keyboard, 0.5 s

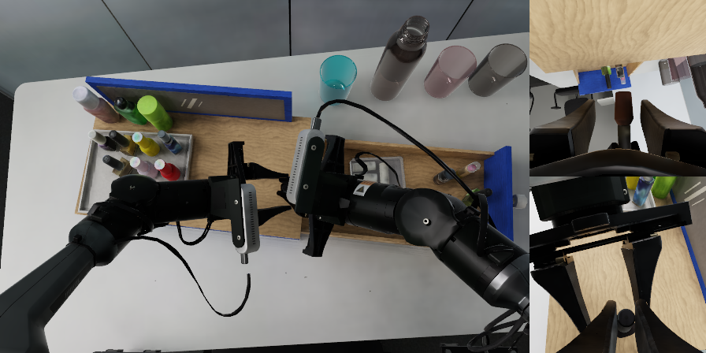R -7 564 108, -68 67 29, 21 -19 96, 12. L -19 606 109, 84 52 15, -6 -18 98, 44. Camera 780, -7 97 22, 100 7 0

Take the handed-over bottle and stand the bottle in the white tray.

R> x7 L> d2 f2 w1
